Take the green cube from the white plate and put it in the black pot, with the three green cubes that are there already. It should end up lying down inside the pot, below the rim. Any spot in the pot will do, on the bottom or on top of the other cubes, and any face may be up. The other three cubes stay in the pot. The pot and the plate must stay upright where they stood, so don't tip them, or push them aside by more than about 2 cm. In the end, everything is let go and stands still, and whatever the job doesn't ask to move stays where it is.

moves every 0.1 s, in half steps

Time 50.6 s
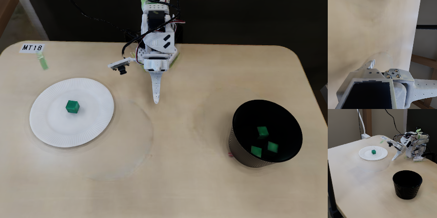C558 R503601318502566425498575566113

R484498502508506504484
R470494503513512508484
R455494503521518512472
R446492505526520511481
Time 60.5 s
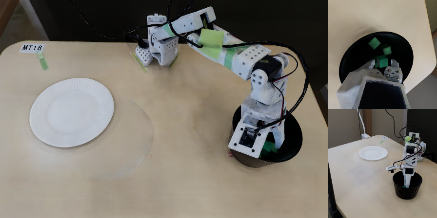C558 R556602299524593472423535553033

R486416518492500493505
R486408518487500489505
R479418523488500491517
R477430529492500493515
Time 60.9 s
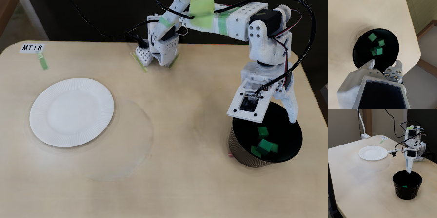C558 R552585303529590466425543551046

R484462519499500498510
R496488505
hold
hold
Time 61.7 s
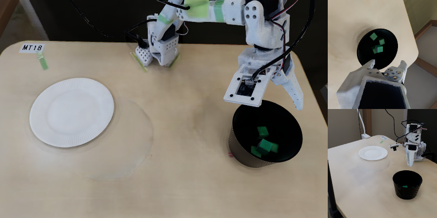C558 R551582305530589466426544550052

hold
hold
hold
hold
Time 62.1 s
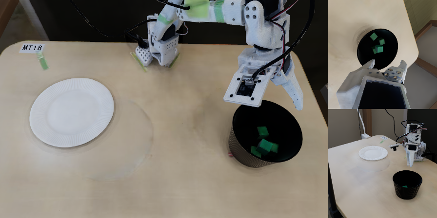C558 R551582305529589466426544550052

hold
hold
hold
hold
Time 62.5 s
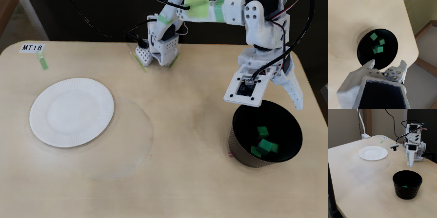C558 R551582305529589466426544550052

done
